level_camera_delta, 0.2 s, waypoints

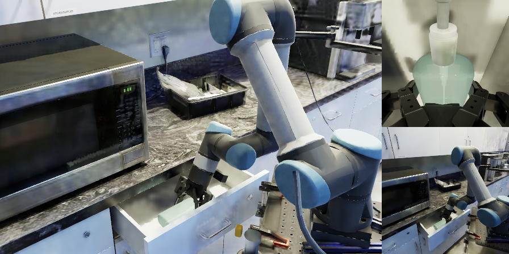R -17 799 943, -37 87 -33, 65 -1 -76, 70. Camera 866, 0 46 89, 100 0 0

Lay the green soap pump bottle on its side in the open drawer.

R499512502500500500460
